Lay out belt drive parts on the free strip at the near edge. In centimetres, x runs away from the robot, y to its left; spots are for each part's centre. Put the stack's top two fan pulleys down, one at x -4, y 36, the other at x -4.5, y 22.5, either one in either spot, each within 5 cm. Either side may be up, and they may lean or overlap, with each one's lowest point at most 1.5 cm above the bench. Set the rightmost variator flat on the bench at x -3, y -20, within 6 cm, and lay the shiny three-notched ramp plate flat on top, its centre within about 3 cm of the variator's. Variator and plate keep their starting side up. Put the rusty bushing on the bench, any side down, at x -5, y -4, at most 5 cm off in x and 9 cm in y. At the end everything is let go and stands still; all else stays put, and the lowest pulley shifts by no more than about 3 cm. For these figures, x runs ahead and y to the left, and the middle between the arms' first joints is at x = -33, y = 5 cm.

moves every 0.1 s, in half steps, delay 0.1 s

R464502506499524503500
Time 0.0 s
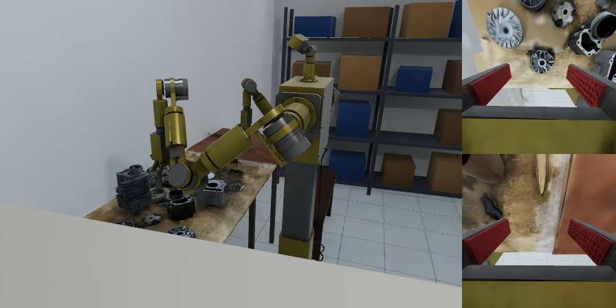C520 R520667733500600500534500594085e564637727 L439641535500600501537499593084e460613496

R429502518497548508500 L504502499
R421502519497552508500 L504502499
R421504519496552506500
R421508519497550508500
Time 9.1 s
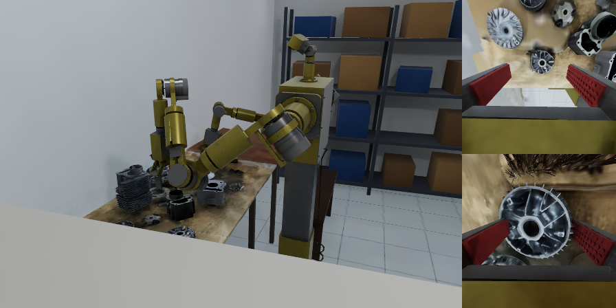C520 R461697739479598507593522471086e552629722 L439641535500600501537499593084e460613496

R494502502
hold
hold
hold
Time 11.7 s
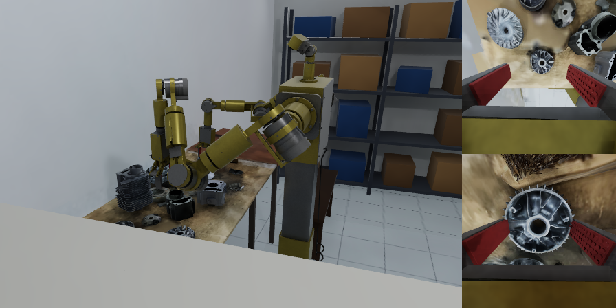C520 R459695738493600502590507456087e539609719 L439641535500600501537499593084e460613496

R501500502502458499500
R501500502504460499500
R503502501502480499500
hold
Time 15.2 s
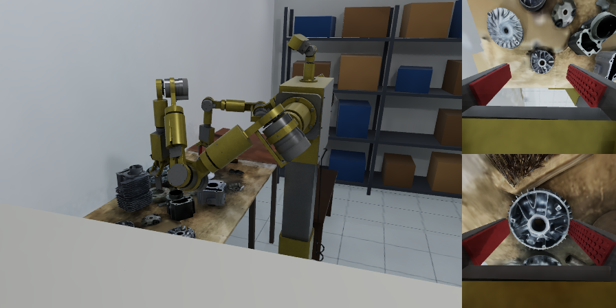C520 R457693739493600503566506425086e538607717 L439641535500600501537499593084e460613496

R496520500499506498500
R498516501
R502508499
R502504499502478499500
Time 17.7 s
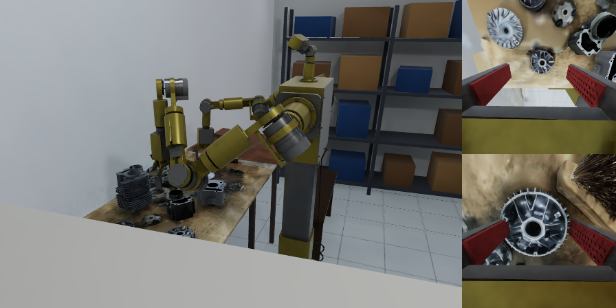C520 R456695737493600502591505540086e536602719 L439641535500600501537499593084e460613496

R500502500502474499500
R501500502
R503480501
R501460502
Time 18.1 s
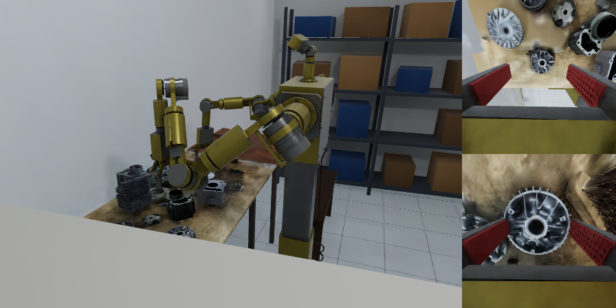C520 R457694737493600502586505551086e537603720 L439641535500600501537499593084e460613496

R503476501498524505500
R510498498496548510500
R514508497494550513500
R514508497494550513500
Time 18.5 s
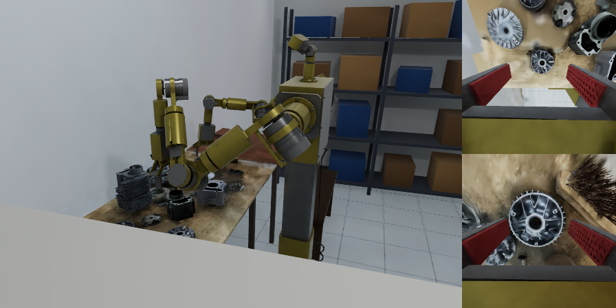C520 R457690736487599502596512524086e543613723 L439641535500600501537499593084e460613496

R514508497494550511500
R513508495496550510500
R514508497496550512500
R513508495494550513500
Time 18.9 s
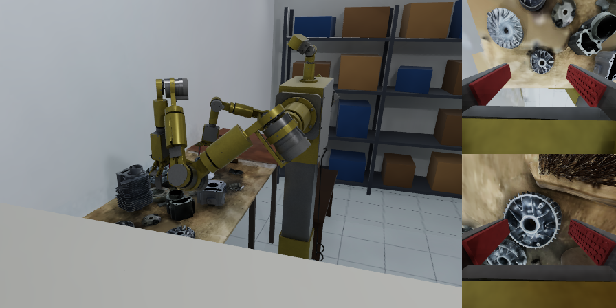C520 R460691737479598506596522484086e550625723 L439641535500600501537499593084e460613496

R507506497496526506500
R503504497
hold
hold
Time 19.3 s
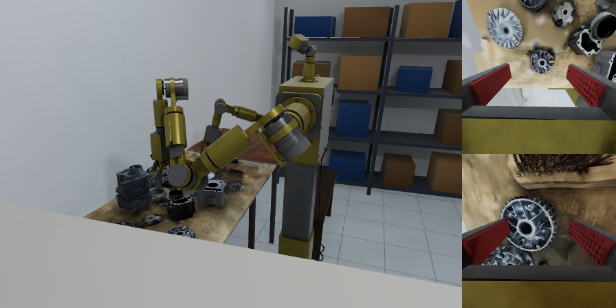C520 R462692737477597507593524472086e552629721 L439641535500600501537499593084e460613496

hold
R452488498502490510500
R403478496504478520500
R392474494504474522500
R392474494503474523500
R392478494503474523500
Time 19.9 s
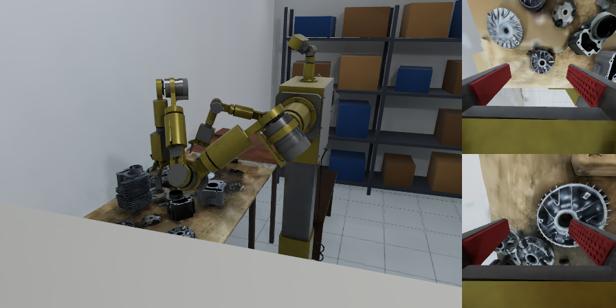C520 R439687735461592503591540490086e547623721 L439641535500600501537499593084e460613496

R393480496503474523500
R435520498502484514500
R476558499501496504500
R508542499
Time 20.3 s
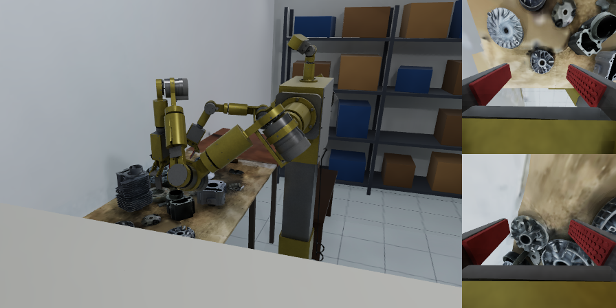C520 R424692735451587499587549502086e543617721 L439641535500600501537499593084e460613496

R530510499
R535502501
R536504503
R531466503501500497500
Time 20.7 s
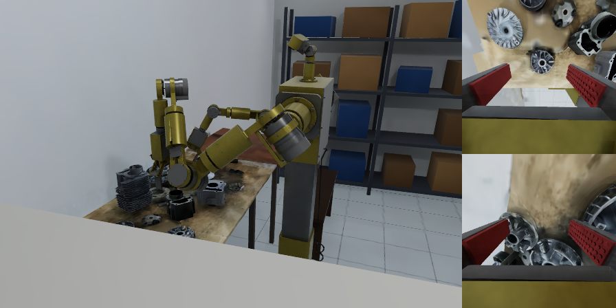C520 R429692733450587498587550504086e547622722 L439641535500600501537499593084e460613496

R529430501500500494500
R559458502499500487500
R595498505501500480500
R605514505501500480500
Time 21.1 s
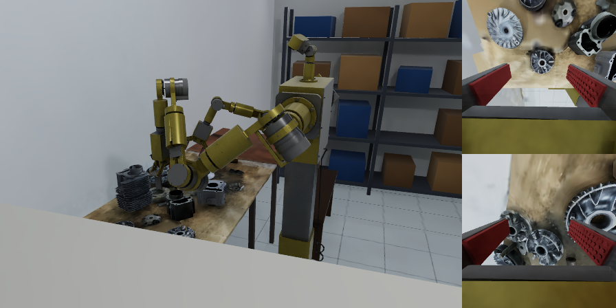C520 R444684734460592499592540504086e551625724 L439641535500600501537499593084e460613496

R604512506501500480500
R583522503501510480500
R562528499500520485500
R535530495498532490500
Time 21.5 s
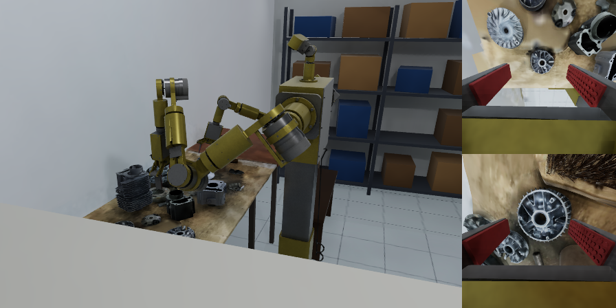C520 R463688736473596501596527496086e556630725 L439641535500600501537499593084e460613496

R510534494500542494500
R503520492500524496500
R501506493
hold
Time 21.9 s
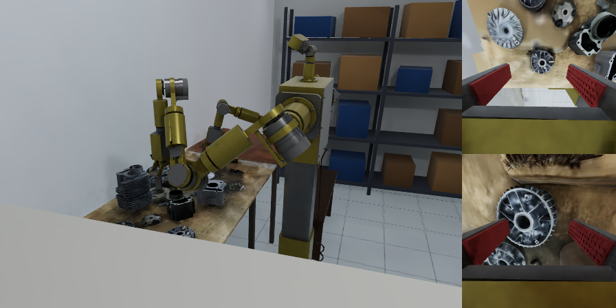C520 R464693734477597505594524477086e555633721 L439641535500600501537499593084e460613496

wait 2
R494500502
R489500504
R491512504501502504500
R494524502500500506500
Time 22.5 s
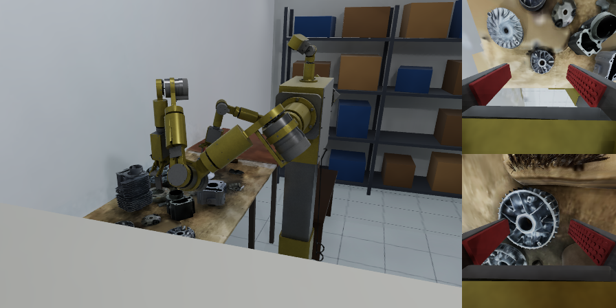C520 R462694735476597506594525477086e555632721 L439641535500600501537499593084e460613496

R494520500
R490508502
R486502503
R484500504
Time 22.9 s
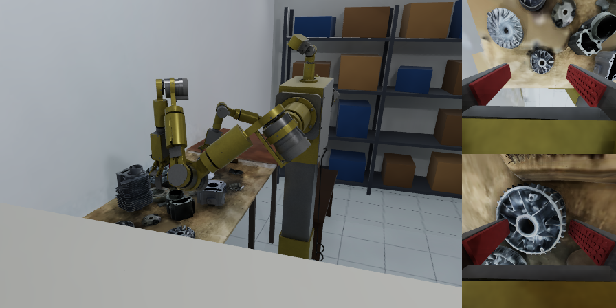C520 R461697736475597506594526477086e555633721 L439641535500600501537499593084e460613496

R491500504
hold
hold
hold
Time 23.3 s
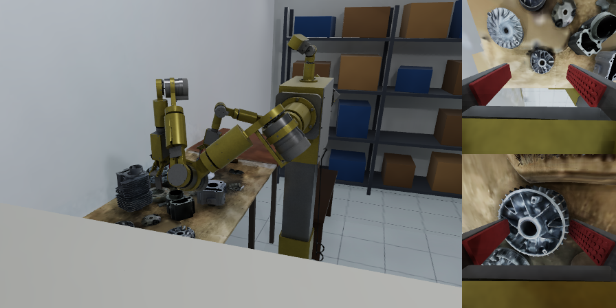C520 R460697736475597506594526477086e554631721 L439641535500600501537499593084e460613496

R502502495500500496500
R505506491499500492500
R500506496498500494500
R496504501499500496500
R493504503
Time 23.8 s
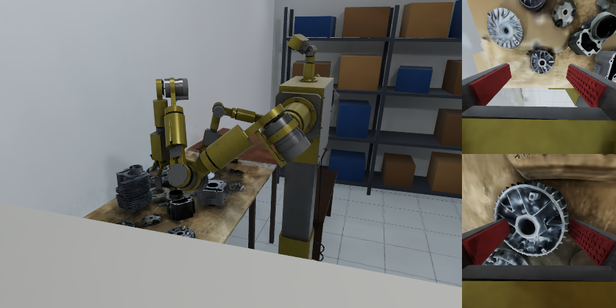C520 R459697736479598505595522477086e551629721 L439641535500600501537499593084e460613496

R490504502501502497500
R496502501
hold
hold
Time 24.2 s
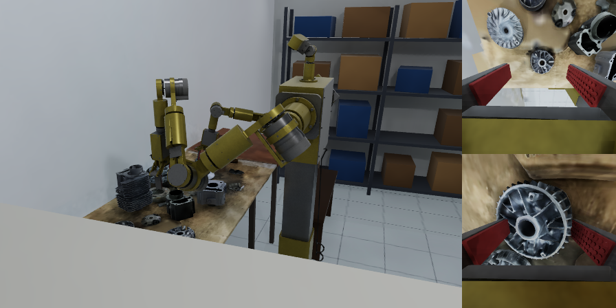C520 R458698736479598506595521477086e549627720 L439641535500600501537499593084e460613496

hold
R498504501
R496504500
hold
hold
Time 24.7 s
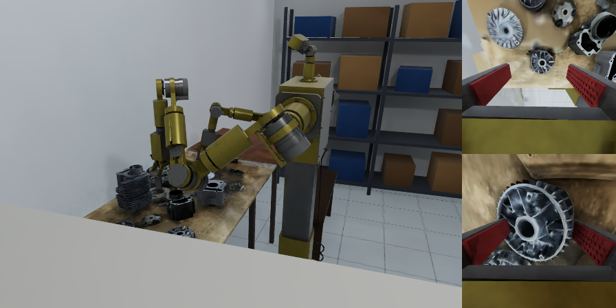C520 R457698736479598506595521476086e549626720 L439641535500600501537499593084e460613496

hold
hold
R500500500500500500493
R500498500500500500493
R500498500500500500494
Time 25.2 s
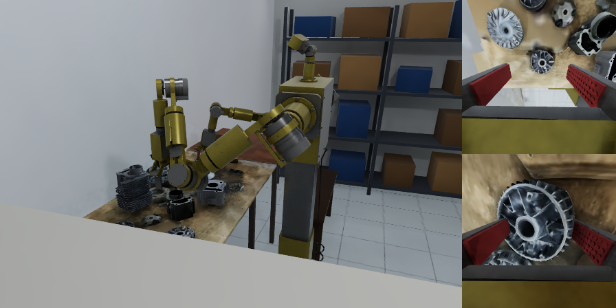C520 R457698736479598506595522476085e549626720 L439641535500600501537499593084e460613496

R500500500500500500504
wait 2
R502498499498498501490
R504496499
R503496501500500500486
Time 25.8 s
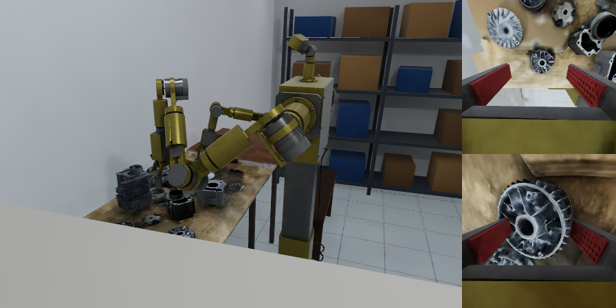C520 R457697735479598505595522477081e549626720 L439641535500600501537499593084e460613496

R504496499499500498486
R504494499499500498486
R503494501500500500486
R502494499500500500486
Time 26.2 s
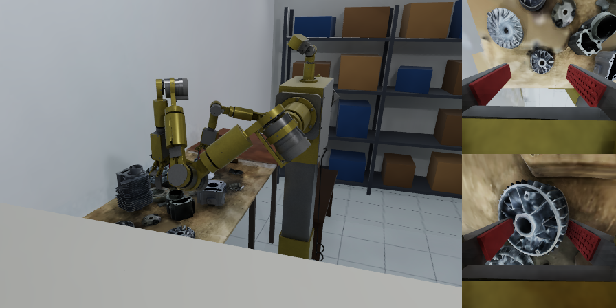C520 R457696735479598505595521477076e549626720 L439641535500600501537499593084e460613496

R504494500500500500486
R506492504498502501486
R506490500501500502486
R504492499501500504486
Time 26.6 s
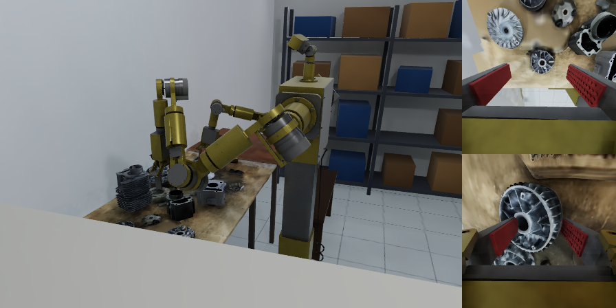C520 R458693735478597505595523477063e550627720 L439641535500600501537499593084e460613496

R504494499501500504486
R504496500501500504486
R504496500500500504486
R506496500500500504486
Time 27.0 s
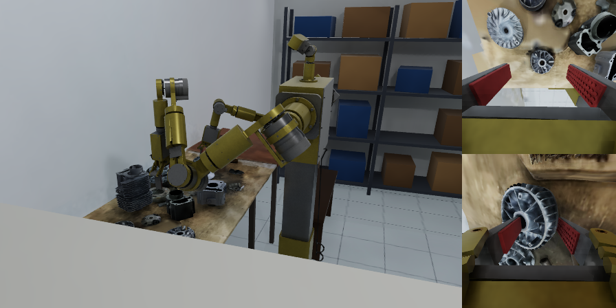C520 R458691734475597506594526478055e552630721 L439641535500600501537499593084e460613496

R504496500502500506486
R504498499502500506486
R506498498500500506486
R506496500500500506486
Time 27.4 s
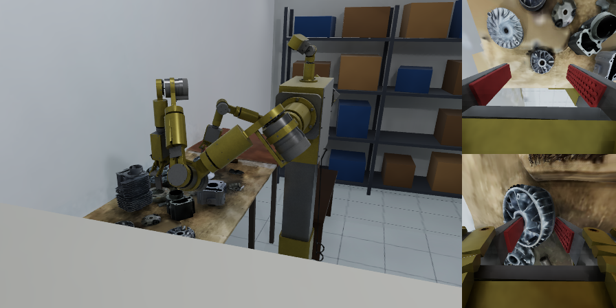C520 R459690734470595507592531478048e556634721 L439641535500600501537499593084e460613496

R506496500502500506486
R504498500503500507486
R506498500502500510486
R506498500503500512486
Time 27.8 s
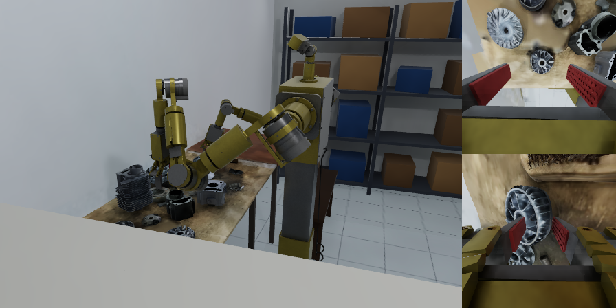C520 R460689734464593508590537479041e561639720 L439641535500600501537499593084e460613496

R506500500503500514486
R508500499504500516486
R508500499504500516486
R506500498504500516486
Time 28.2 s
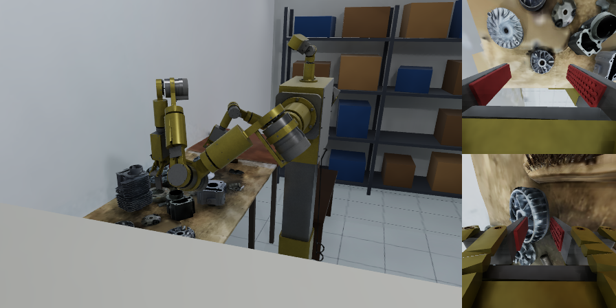C520 R461688734453588511585548479035e570646719 L439641535500600501537499593084e460613496

R506500498505500517486
R508500499504500520493
R508500499504500522486
R506498500504500516486
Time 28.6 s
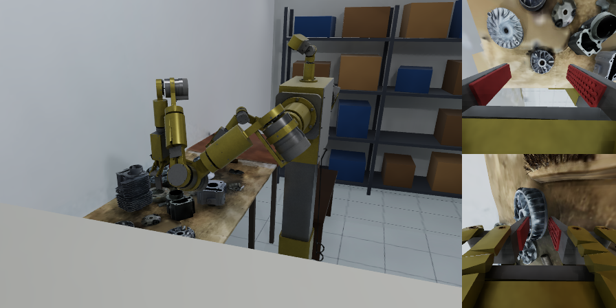C520 R462688734440579514577561481030e581653717 L439641535500600501537499593084e460613496

R504492499503500512486
R504486499506500519493
R508488499507500527486
R514484497506500532486
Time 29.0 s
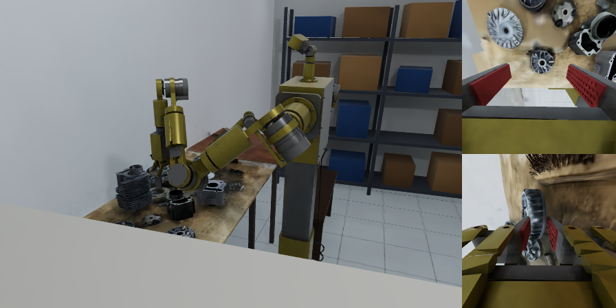C520 R462685733428568516566573484024e594658713 L439641535500600501537499593084e460613496

R518480497508502531486
R520474496507502529493
R524470495506500526493
R516484498503500512493
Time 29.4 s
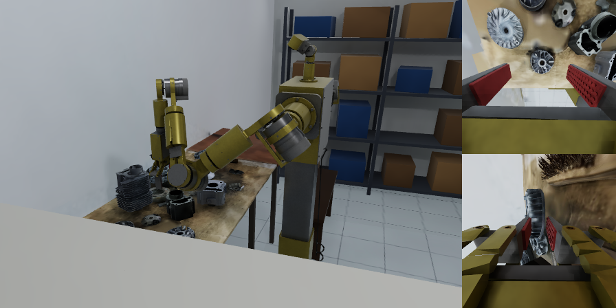C520 R466678733415548520547588489024e609662706 L439641535500600501537499593084e460613496

R506500498
hold
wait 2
R525490518499478498488
R548480534497454497490
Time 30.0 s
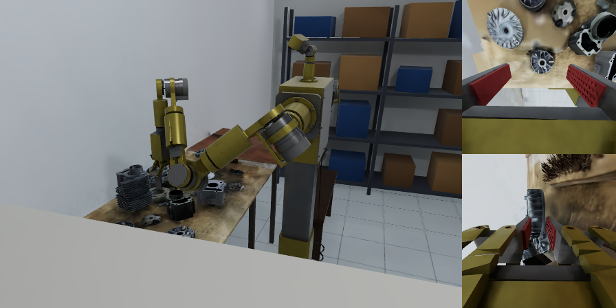C520 R469678732413549513547587489023e617656716 L439641535500600501537499593084e460613496

R567474555504452488490
R577474564511456480490
R577476551510452483490
R577482540506450483490
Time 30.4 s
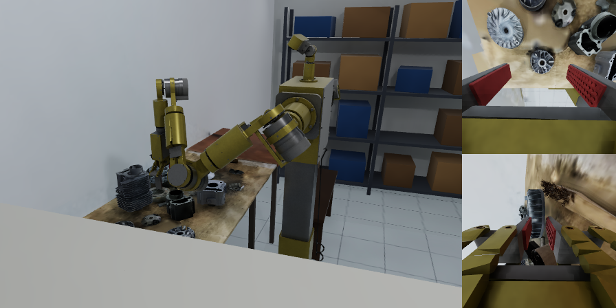C520 R483672742419556483555583511023e630627755 L439641535500600501537499593084e460613496

R590486524502450488490e512352558
R604476512496448495490e527460504
R612470468489446504490e543528472
R611472432484450513490e549566455
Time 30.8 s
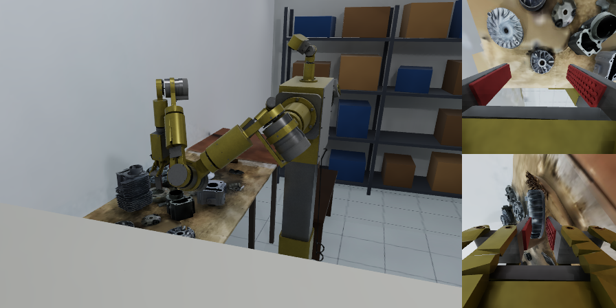C520 R503672742433561458553579531023e635608764 L439641535500600501537499593084e460613496

R596494429485464510490
R586510431488470507490
R583516428490468506490e514574449
R582518424490468506490e488624416
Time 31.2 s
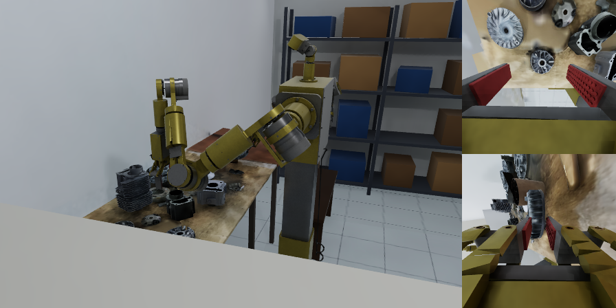C520 R521673727443553437540585535023e641619756 L439641535500600501537499593084e460613496

R557520423492482507490
R540524422494496507490
R538534418496502501490e539558409
R525538419497508499490e540556400
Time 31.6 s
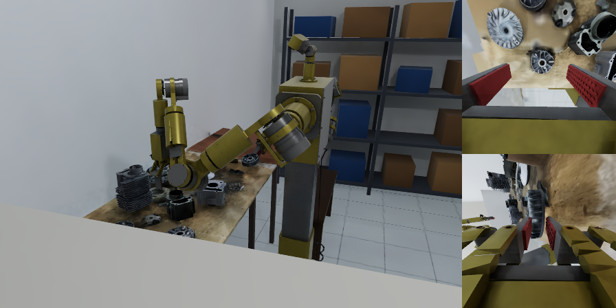C520 R534678711449548428532588536023e645637739 L439641535500600501537499593084e460613496

R517540418496512501490
R517540418498510501490
R511534446
R503526475e495524457
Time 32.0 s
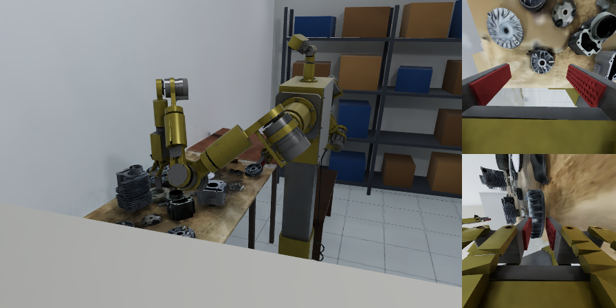C520 R538686695444547432534588533023e653645721 L439641535500600501537499593084e460613496

R496522489e485524463
R493520492
R496512495
R499504498
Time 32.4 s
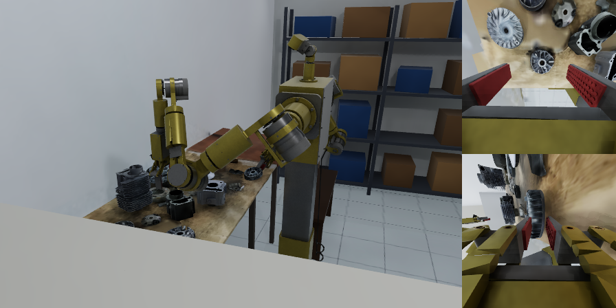C520 R536689692443546432533589532023e651648715 L439641535500600501537499593084e460613496

hold
hold
R501502502500500500515
R501502502500502500515
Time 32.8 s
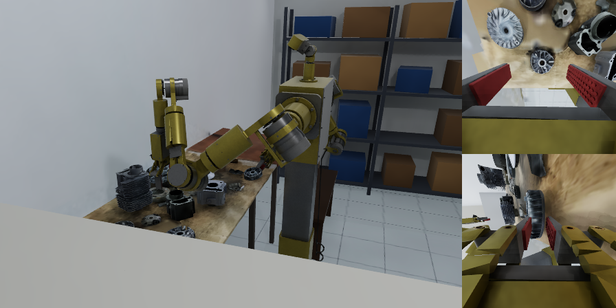C520 R536690692443546432533589532024e651648715 L439641535500600501537499593084e460613496

R502500499500502500513
hold
hold
hold
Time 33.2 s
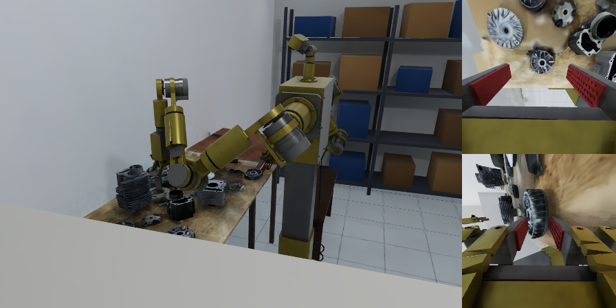C520 R537691692443547432534588532036e652648715 L439641535500600501537499593084e460613496

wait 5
R502498506
R506494509
R519490525499498498500
R531484539500496496500
R516470528502490478500e467492557
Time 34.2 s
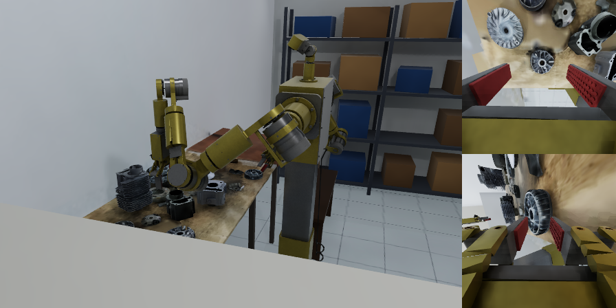C520 R541688696445547431535588532036e650646720 L439641535500600501537499593084e460613496

R498456512501484461500e428488596
R489450509503482460500
R490448508503482460500
R492470507503488480500
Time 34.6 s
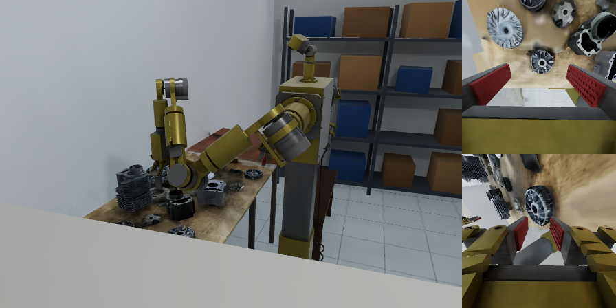C520 R540680698467559426555575536036e640643735 L439641535500600501537499593084e460613496

R496492506
hold
hold
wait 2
R482500471506508476540
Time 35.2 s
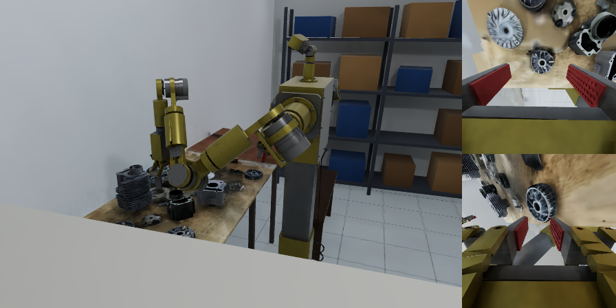C520 R539677699473561426557572539036e631639744 L439641535500600501537499593084e460613496

R464500441512514454540
R461498434516510453537
R459496435516512455518
R461496434516514455506e359488507
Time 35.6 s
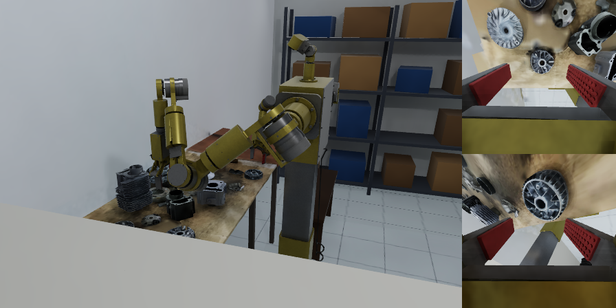C520 R532678685492574434584541536082e609636750 L439641535500600501537499593084e460613496

R461498434516514453500
R457498431514512454500
R458502433514512454500
R450508423516520476500
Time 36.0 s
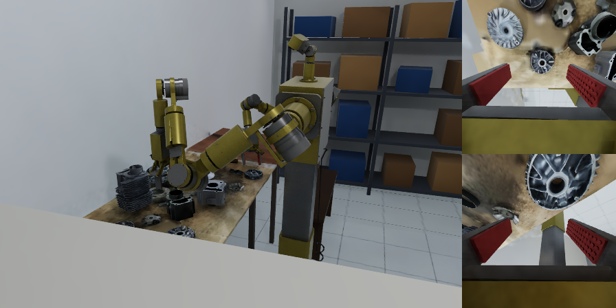C520 R524679671515581443596502528082e581634745 L439641535500600501537499593084e460613496

R442512415520528496500
R449518415520530503500
R450522414519530503500
R450524414519528503500
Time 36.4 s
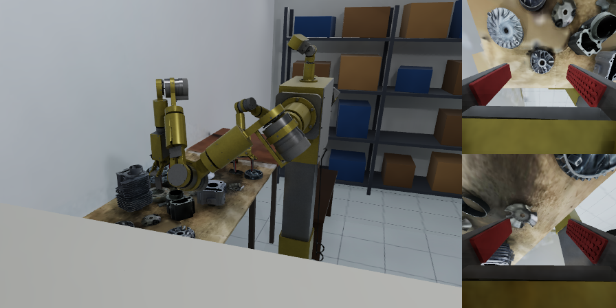C520 R511683654503589454600498503082e566636732 L439641535500600501537499593084e460613496

R449526415520528503500e452530390
R475514448512514502500e474524424
R496498480
hold
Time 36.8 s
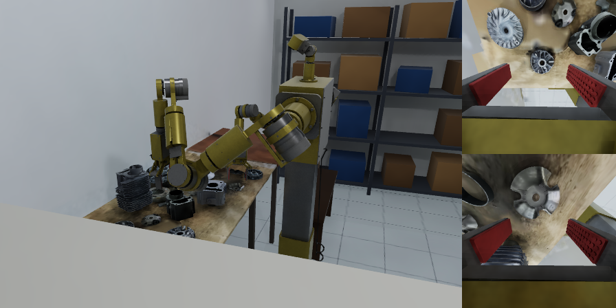C520 R505686642497593462600500491082e559640718 L439641535500600501537499593084e460613496

hold
R496536484500492500500
R492572469500484500500
R497564482499490498500e519532460
R500546500e526536464
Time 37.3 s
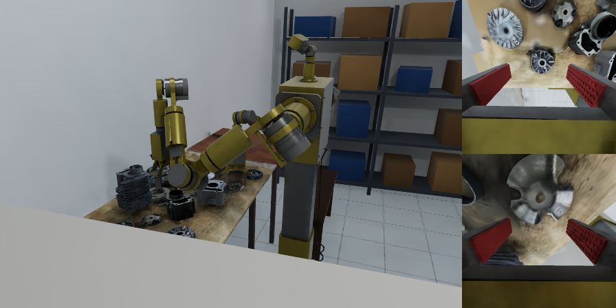C520 R504697639499593463600500498082e560642716 L439641535500600501537499593084e460613496

R502524516
R503506533
R499500541
R499500541e517510504
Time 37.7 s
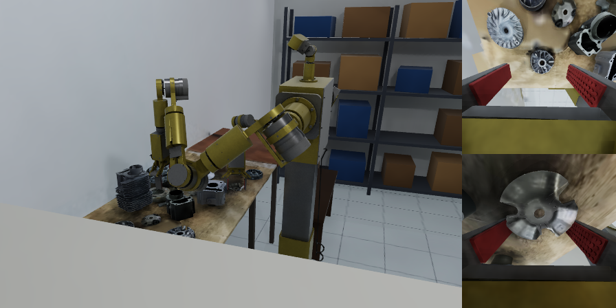C520 R504700643500592462600499498082e564645714 L439641535500600501537499593084e460613496

R501500523e512512493
hold
hold
hold
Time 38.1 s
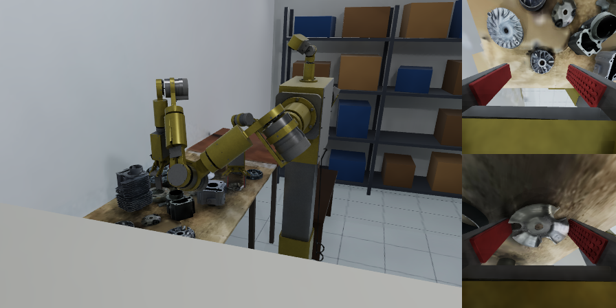C520 R504700648500593462600500498082e566646715 L439641535500600501537499593084e460613496

hold
R500500500500500500488
R500500500500500500488
R500500500500500500491
R498500501500500500492
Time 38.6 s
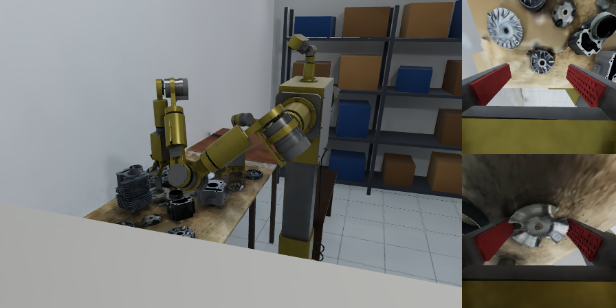C520 R504699648500593462600500498079e565646715 L439641535500600501537499593084e460613496

R500500500500500500492
R500500500500500500492
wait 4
R507464508
R517430515500498500490
R534434547501488502490
R551446574501480502490
